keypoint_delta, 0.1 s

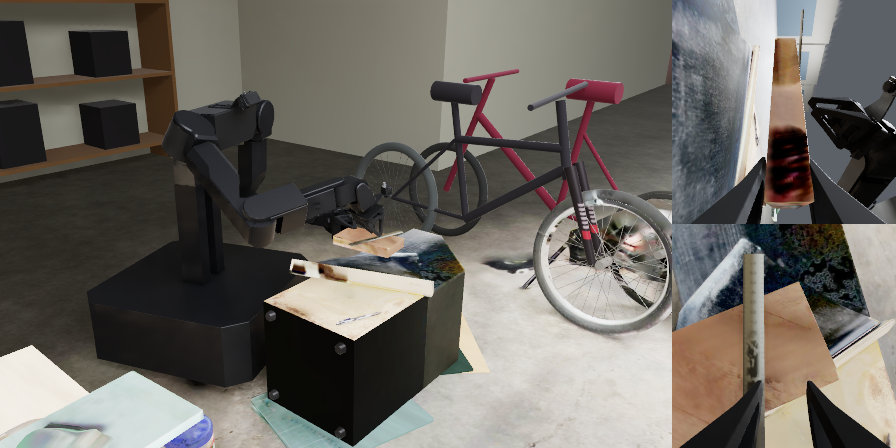R 119 644 1703, 39 89 25, 56 -1 -83, 34. L 57 698 1835, 48 0 -88, 1 -100 0, 31. Camera 802, 0 34 94, 100 0 0

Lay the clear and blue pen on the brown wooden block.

R492496473498499506503500498 L500500500500530500500469500
